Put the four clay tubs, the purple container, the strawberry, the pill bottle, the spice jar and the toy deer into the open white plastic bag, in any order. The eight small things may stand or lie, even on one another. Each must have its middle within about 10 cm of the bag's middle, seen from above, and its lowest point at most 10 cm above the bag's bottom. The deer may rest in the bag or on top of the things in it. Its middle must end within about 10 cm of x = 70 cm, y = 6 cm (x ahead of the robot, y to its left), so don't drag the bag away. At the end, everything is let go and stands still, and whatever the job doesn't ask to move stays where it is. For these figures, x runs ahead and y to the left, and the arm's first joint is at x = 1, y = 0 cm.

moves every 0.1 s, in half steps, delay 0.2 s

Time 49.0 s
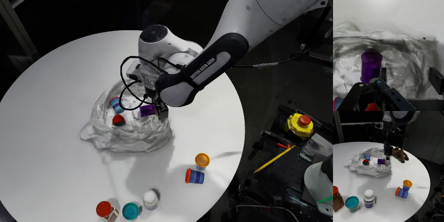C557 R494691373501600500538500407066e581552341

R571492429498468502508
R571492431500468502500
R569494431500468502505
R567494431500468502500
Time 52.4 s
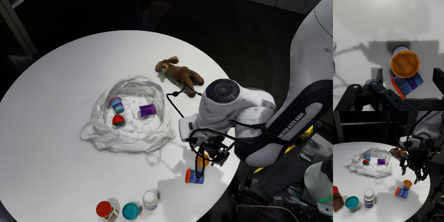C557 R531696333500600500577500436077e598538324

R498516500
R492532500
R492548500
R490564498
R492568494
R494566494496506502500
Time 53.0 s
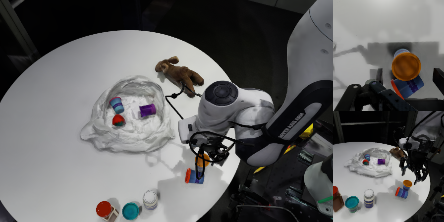C557 R531698333500600501578500437077e596539326

R496556494498506502500
R498544494
R498532496
R498522496
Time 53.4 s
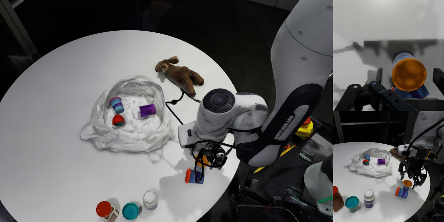C557 R531705333500600500578500437077e589543330

R498514498498504502491
R496512498498504502491
R496512498498504502488
R496512498498504502495
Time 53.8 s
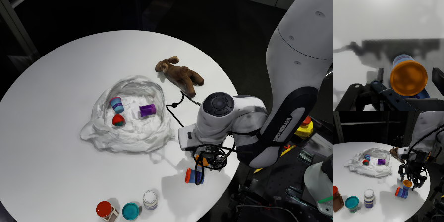C557 R532708332501600500578500437071e587545330

R496512498498504502460
R496510498498504502460
R496510498498504502460
R498508500500504500460
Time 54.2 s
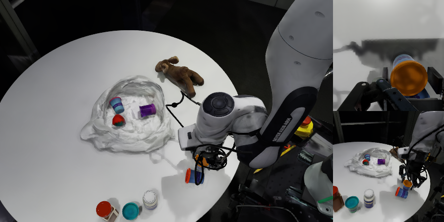C557 R532708332500600500578500437058e587545330

R500498500500504500460
R500486500500502500460
R500460500500502500460
R500434500
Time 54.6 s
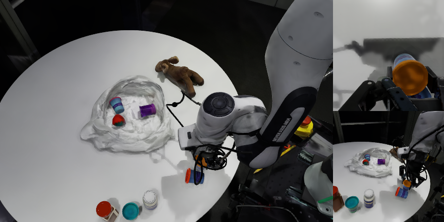C557 R531708332500600500577500436050e587545330

R504418502
R512408507
R520426509504496496490
R528446507504496496490
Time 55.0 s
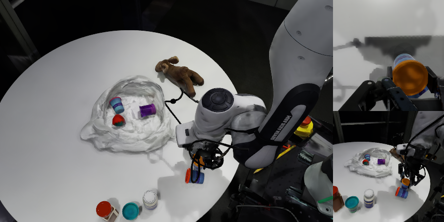C557 R528703331498600498575500434050e590543330

R530466505504496496490
R530478503502498494490
R528484503502498494490
R524484503
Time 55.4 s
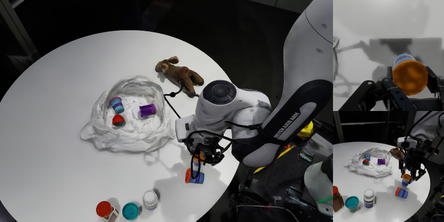C557 R528697332498600499576501435050e596539326

R518482503
R512484501
R506490502
R504496500
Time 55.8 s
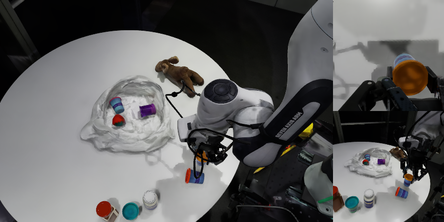C557 R531696332500600499576499435050e598538325

R500500500
R498504500
R496504498
R496504498
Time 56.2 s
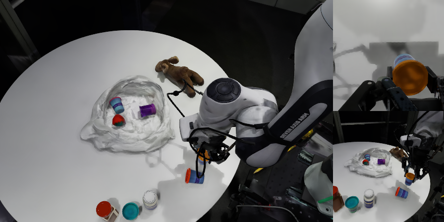C557 R532694332500600500576500436050e600537323

R496504498
R496504498
R496504498
R496504498
R496504498
R480496511
R467490523498498500490
R448486538500496500490
R434488551500494500490
R426494557500494500490
R425500561500492498490
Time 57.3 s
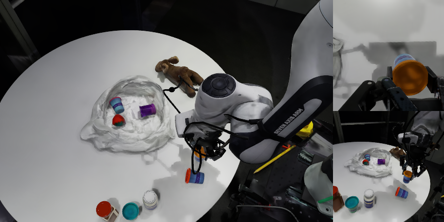C557 R527693335500600500577500436050e599538324

R423504565500490498490
R423508565500490498490
R423510567500490498490
R423510567502490498490
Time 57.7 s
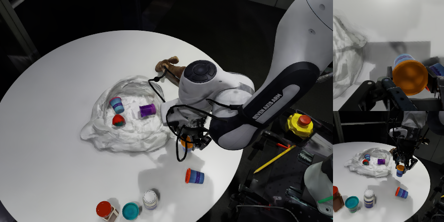C557 R517691343499600499579501438050e595540328

R423512567502488498490
R421512568502488498490
R421514568502488498490
R421516570502488498490
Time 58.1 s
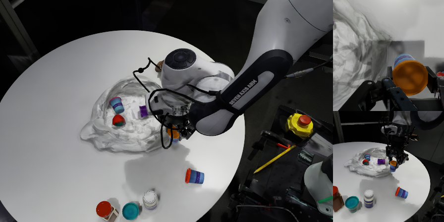C557 R506690351499600499581500441050e590544334

R421520572502490498490
R421524572504490496490
R419530572504490496490
R419538570504490498490
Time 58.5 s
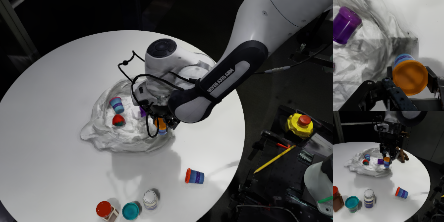C557 R496691360499600498584500445050e584550340

R425548563504492498490
R434554555504494498490
R448552544504494496490
R463552532506494496490
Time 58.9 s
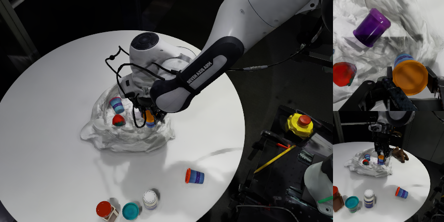C557 R485694368498600498585500448050e578558346

R475548523506496496490
R485542517506496498490
R489532515506496498490
R493528514508498498490
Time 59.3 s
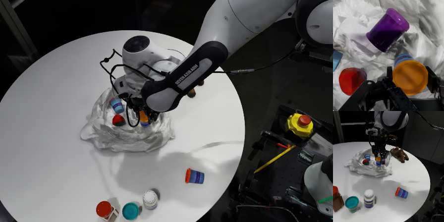C557 R480701371499600497586499449050e573565349

R497524514508498498490
R499524512508498500490
R498522510508498500490
R500516510508498500490
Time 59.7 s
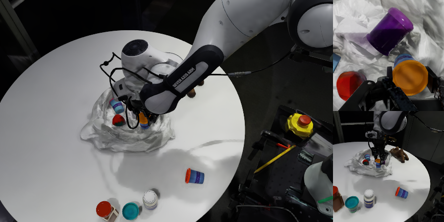C557 R480705372500600496586498449050e572567350

R500514510508498502490
R498510510508498502490
R498510510508498502490
R496510510508498502490
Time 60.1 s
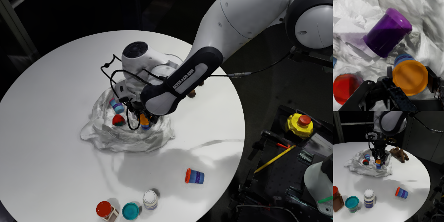C557 R481706371501600496586497449050e571568350

R496510510508498502490
R496510510508498502514
R496510506506500502514
R498508504504502502514
R500504502502502500507
hold
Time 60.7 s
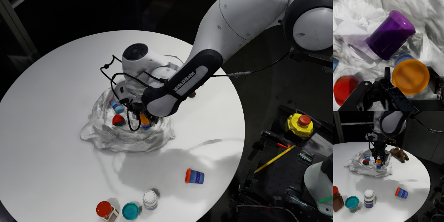C557 R480707372500600499587499450060e571569350

hold
hold
hold
hold
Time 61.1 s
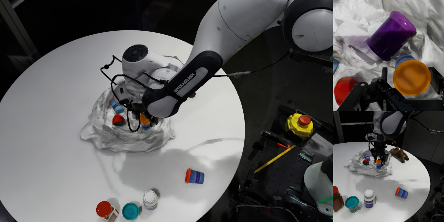C557 R480708373500600500587500450063e570568350

R502478498
R502458498
R506432494
R510408490
R529400471498508498500
R546400456496516496500
R567418439496526496500
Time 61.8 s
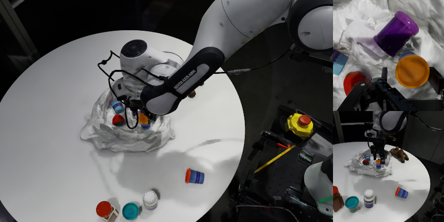C557 R478701373498600501586502450063e572566348

R581434426496534496500
R589452420496542496500
R588464416496546496500
R584476416496550500500
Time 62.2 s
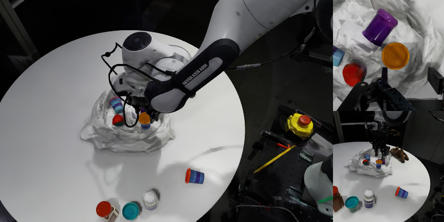C557 R483692367499600501580502439063e578557344

R582482418498552500500
R581488420498554502500
R579492424498554500500
R577494429498556502507
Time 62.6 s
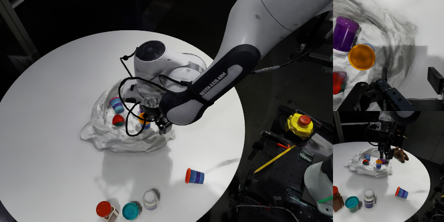C557 R493690356500600500563500422063e582550337

R575494431500556502507
R575496433500556502505
R575496431500554502500
R575496431500554502500
